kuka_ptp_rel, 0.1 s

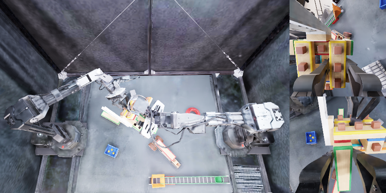R joints 3 7 -14 -20 61 35, 32 53 308, 26 59 -76, 90 -44 -4, 31. L joints 43 -5 21 -54 78 -3, 95 117 244, -55 -57 -61, 26 59 -77, 31. Camera -188 18 1056, 40 2 -92, 0 -100 -2

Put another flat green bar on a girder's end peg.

R: PTP_REL {A1 -0.02, A2 0.01, A3 -0.07, A4 0.04, A5 0.00, A6 -0.06}
R: GRIP(0.0)
L: PTP_REL {A1 0.06, A2 0.00, A3 0.00, A4 0.13, A5 0.06, A6 0.03}
L: GRIP(0.0)
